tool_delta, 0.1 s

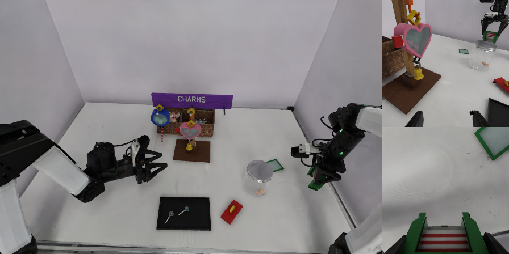R 432 586 434, -14 99 -2, 35 7 93, 74. L -90 566 463, 90 15 41, 43 -8 -90, 50. Camera 691, 1 67 75, 100 -2 0

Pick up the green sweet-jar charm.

R505455496510512514494 L505528500519498514508
